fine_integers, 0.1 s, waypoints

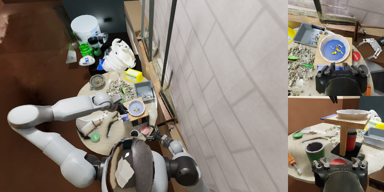R 295 -61 74, 57 67 -47, 76 -65 0, 85. L 392 74 237, 15 -42 -90, -91 -42 4, 25. Camera -13 -34 1281, 45 -1 -89, -2 -100 1
29471,-6095,7381,-21557,-9946,-12938,8517,39170,7394,23655,23804,-15043,5208,2476

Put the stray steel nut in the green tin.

29523,-6170,7344,-21605,-9945,-12899,8586,40777,6369,25104,24685,-15602,4421,2538
